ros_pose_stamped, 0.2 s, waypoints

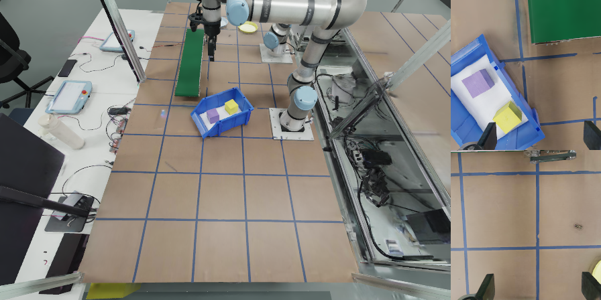R 373 -457 334, 3 0 -100, -1 -100 0, 87. L 495 219 355, -1 -1 -100, -8 -100 1, 88. Camera 455 1073 917, -4 -48 -88, -100 0 4
right_pose: {position: {x: 0.3728, y: -0.4573, z: 0.3335}, orientation: {x: -1.000, y: 0.005, z: -0.013, w: 0.001}}
right_gripper: {position: 0.0871}
left_pose: {position: {x: 0.4951, y: 0.2187, z: 0.3545}, orientation: {x: 0.999, y: -0.039, z: -0.005, w: 0.006}}
left_gripper: {position: 0.0878}

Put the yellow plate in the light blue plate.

right_pose: {position: {x: 0.3370, y: -0.5685, z: 0.3367}, orientation: {x: -0.998, y: 0.005, z: -0.055, w: -0.004}}
